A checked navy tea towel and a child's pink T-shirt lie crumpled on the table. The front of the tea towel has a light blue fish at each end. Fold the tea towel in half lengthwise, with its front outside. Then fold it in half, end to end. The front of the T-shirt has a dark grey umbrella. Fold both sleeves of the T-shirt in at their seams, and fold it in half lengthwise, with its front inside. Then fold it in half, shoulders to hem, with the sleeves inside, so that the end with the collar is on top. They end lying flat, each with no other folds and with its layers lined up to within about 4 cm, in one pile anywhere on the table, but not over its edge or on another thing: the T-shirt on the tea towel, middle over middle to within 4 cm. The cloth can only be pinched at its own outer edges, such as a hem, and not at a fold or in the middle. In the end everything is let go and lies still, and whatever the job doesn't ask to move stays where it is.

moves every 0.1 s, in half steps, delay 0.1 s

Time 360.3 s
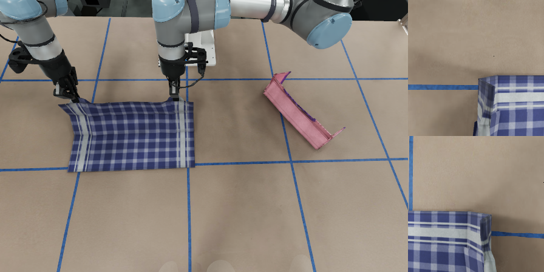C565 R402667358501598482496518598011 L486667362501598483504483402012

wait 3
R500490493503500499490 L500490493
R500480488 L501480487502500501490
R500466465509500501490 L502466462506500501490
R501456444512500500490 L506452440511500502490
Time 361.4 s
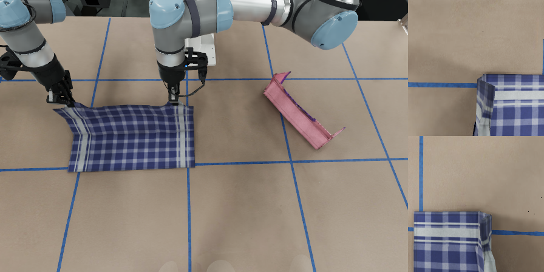C565 R402662349500599489496511599011 L486662353501599489504489401012

R506518366519500500490 L507516364518500501490
R506530366518500501490 L507532364518500501490
R506548370513500501490 L507550369513500501490
R504562377509500501490 L508564374509500501490
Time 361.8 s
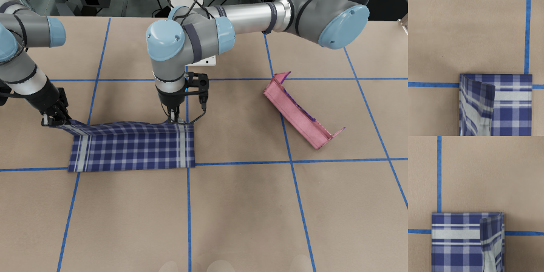C565 R403664334500600497496503600011 L487664337500600497504497400012

R505578386507500500490 L507578383
R506588394 L507588392
R506598408 L507598406
R505604419 L505604419
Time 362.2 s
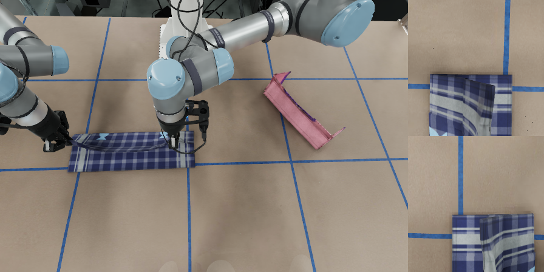C565 R403673320499600500496500600011 L487673323500600500504500400012

R505610433 L505608433
R505614445 L505612442
R506612459 L504610455
R507610469 L502608466
